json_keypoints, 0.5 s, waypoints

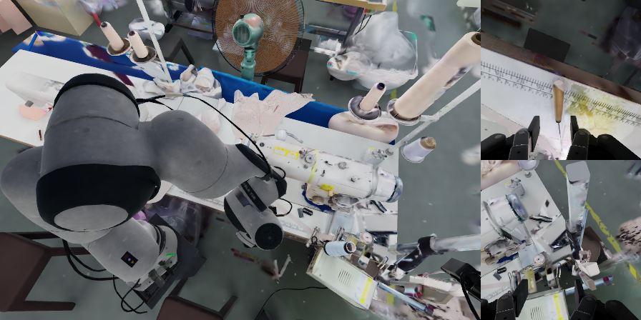R 384 -348 406, 40 1 -92, -16 -98 -8, 58. L 332 101 36, 31 27 -91, -67 74 -1, 40. Camera 134 23 920, 34 26 -91, 61 -79 0
{"right": {"points": [336.4, -348.6, 516.2, 390.9, -309.0, 409.4, 378.1, -386.2, 403.1]}, "left": {"points": [295.5, 68.6, 146.0, 311.9, 123.6, 36.3, 352.5, 79.1, 36.7]}}

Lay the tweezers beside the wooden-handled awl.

{"right": {"points": [380.3, -337.3, 520.5, 431.2, -307.0, 411.5, 406.1, -364.2, 402.2]}, "left": {"points": [296.4, 65.2, 227.1, 296.2, 132.5, 120.4, 358.5, 85.2, 119.1]}}
